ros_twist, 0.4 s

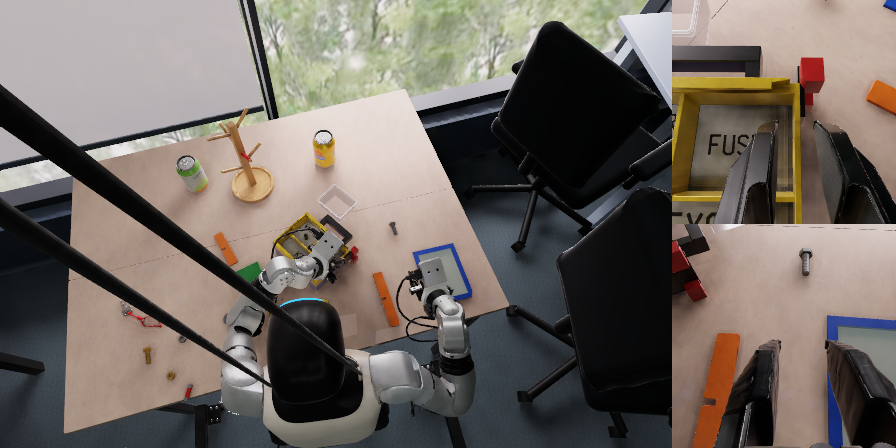R 244 -253 99, 82 18 -54, 21 -98 -1, 27. L 313 -67 85, 47 -56 -68, -76 -64 1, 20. Camera -87 -39 1041, 46 -3 -89, -11 -99 -2

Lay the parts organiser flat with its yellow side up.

right_twist: {linear: {x: 0.000, y: 0.000, z: 0.000}, angular: {x: 0.00, y: 0.00, z: 0.00}}
right_gripper: {position: 0.027}
left_twist: {linear: {x: -0.002, y: -0.005, z: -0.049}, angular: {x: 0.00, y: 0.00, z: -0.01}}
left_gripper: {position: 0.019}
